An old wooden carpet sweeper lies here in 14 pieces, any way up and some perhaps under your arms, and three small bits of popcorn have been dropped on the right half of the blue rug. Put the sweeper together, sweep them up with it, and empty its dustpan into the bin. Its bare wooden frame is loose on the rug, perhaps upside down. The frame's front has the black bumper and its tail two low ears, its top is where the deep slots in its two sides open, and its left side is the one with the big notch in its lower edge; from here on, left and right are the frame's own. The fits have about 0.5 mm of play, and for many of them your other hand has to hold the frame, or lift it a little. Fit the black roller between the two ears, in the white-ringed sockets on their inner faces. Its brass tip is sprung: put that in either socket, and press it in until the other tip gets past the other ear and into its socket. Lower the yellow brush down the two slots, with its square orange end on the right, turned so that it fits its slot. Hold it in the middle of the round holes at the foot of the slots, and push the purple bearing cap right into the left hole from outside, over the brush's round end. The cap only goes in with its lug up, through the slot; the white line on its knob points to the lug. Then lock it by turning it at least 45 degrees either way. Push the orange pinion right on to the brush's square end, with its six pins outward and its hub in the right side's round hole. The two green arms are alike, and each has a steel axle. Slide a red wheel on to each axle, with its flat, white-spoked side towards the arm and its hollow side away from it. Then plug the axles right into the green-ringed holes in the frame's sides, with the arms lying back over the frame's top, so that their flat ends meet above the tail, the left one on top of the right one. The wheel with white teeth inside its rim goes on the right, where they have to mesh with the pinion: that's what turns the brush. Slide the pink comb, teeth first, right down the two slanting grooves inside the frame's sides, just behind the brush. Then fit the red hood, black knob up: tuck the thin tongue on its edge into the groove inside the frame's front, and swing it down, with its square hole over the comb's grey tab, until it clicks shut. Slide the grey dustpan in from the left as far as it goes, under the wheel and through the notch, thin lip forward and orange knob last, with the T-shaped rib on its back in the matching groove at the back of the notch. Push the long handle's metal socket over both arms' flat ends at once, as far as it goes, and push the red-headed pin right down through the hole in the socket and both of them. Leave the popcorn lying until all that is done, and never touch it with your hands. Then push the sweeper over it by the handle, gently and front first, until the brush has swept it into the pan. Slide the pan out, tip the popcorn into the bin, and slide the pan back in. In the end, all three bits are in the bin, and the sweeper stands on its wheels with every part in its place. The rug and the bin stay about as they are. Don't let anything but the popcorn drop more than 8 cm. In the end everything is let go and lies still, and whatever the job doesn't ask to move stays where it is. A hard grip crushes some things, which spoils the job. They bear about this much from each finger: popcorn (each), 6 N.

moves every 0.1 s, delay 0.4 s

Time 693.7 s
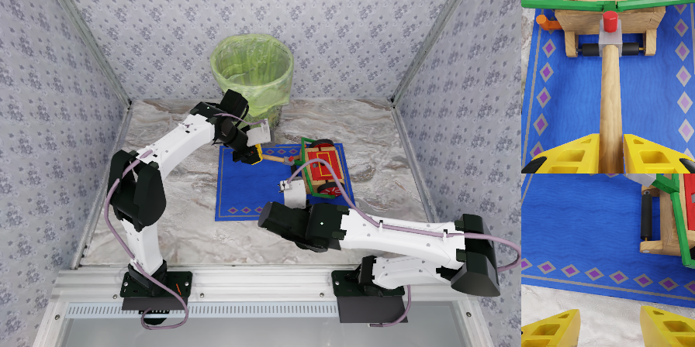C560 R516676326489575566599501516039 L498679368558581505507501400014

L523508504500501497490
L523509504500501497490
L524509504500501496490
L523509505499501496490
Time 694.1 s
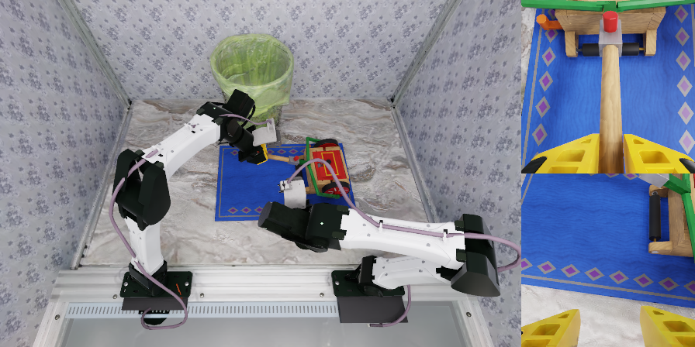C560 R516676326489575566599501516039 L502679369558581505508501400014

L520509505499502496490
L517509505500502497490
L514509503500501497490
L513508503499501497490
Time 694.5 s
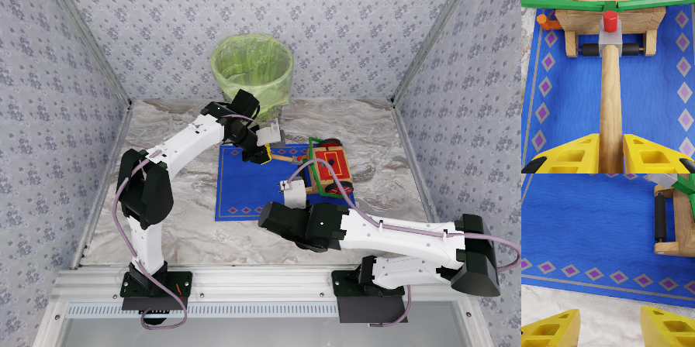C560 R516676326489575566599501516039 L504679369558581506508501400014

L513508503499501497490
L512508503500501497490
L510507502499501497490
L506505500
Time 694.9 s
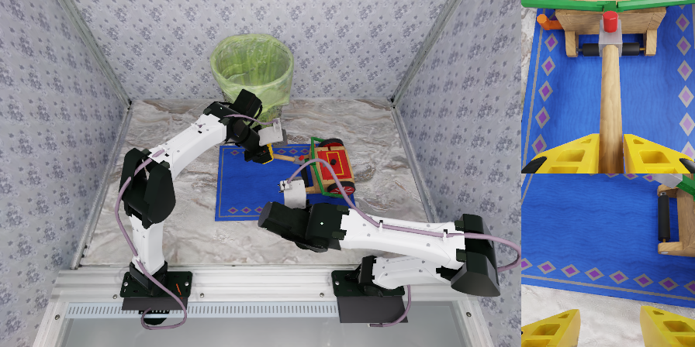C560 R516676326489575566599501516039 L506679369558581505508501400014

L502503499
L499502499
L498501499
L498501499
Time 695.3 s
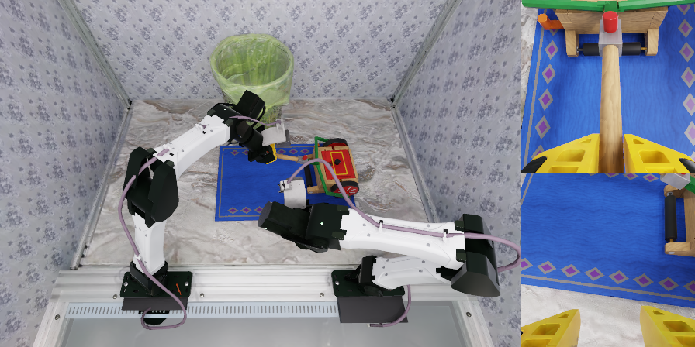C560 R516676326489575566599501516039 L509680370560580505507502400014

L498501499
L498501499
L498501499
L498501499
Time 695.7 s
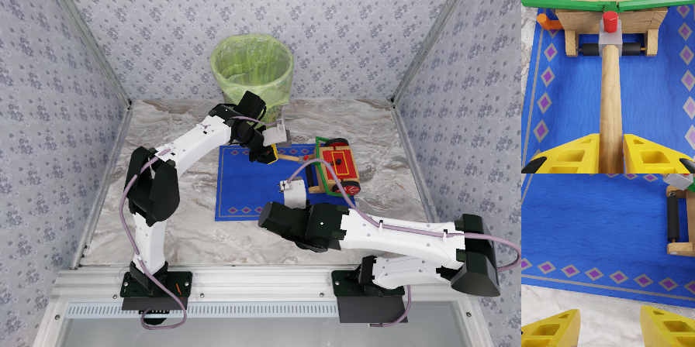C560 R516676326489575566599501516039 L509681370561579505507501400014

L498501499
L498501499
L498501499
L493501501
L487502503500499500490
L483502502
L479501502
L476496502
L471494500503499502490
L465494499502498503490
L463494499502498504490
L463494499502498504490
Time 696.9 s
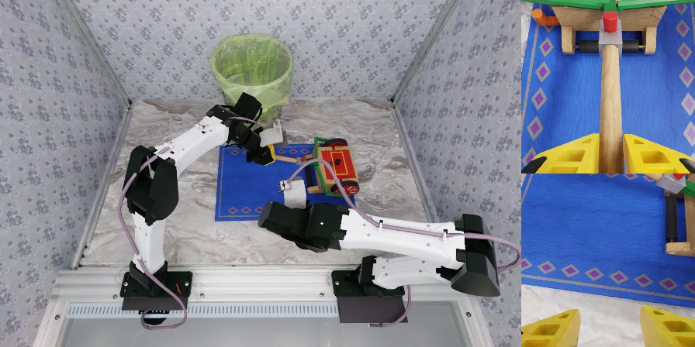C560 R516676326489575566599501516039 L507683370563578502506498400014

L462494498502498504490
L461494497501498505490
L460494497501497505490
L461494497501497505490
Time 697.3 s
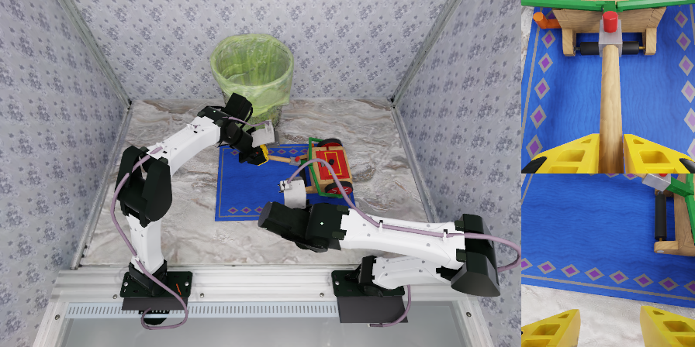C560 R516676326489575566599501516039 L501683370564577502505499400014

L461494496501498505490
L461494496501498505490
L461494495501498504490
L462494495501498504490
